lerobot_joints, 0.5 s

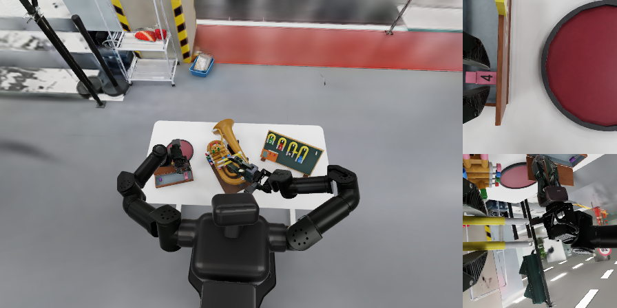R joints -101 -56 132 -136 0 18 -29, 408 39 291, 52 85 -11, 26 -4 97, 46. L joints -56 55 -66 -78 144 50 70, 438 316 40, 1 0 -100, 29 -96 0, 26. Camera -147 -10 1415, 47 3 -88, 5 -100 -1
{"right_j1.pos": -100.8, "right_j2.pos": -55.7, "right_j3.pos": 132.4, "right_j4.pos": -135.6, "right_j5.pos": 0.2, "right_j6.pos": 17.5, "right_j7.pos": -28.7, "right_grip.pos": 47, "left_j1.pos": -55.8, "left_j2.pos": 54.5, "left_j3.pos": -65.6, "left_j4.pos": -77.6, "left_j5.pos": 143.6, "left_j6.pos": 50.4, "left_j7.pos": 69.7, "left_grip.pos": 27}

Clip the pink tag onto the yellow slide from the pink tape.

{"right_j1.pos": -100.8, "right_j2.pos": -55.7, "right_j3.pos": 132.4, "right_j4.pos": -135.6, "right_j5.pos": 0.2, "right_j6.pos": 17.5, "right_j7.pos": -28.7, "right_grip.pos": 33, "left_j1.pos": -55.6, "left_j2.pos": 53.0, "left_j3.pos": -66.3, "left_j4.pos": -75.1, "left_j5.pos": 140.7, "left_j6.pos": 52.2, "left_j7.pos": 67.0, "left_grip.pos": 26}
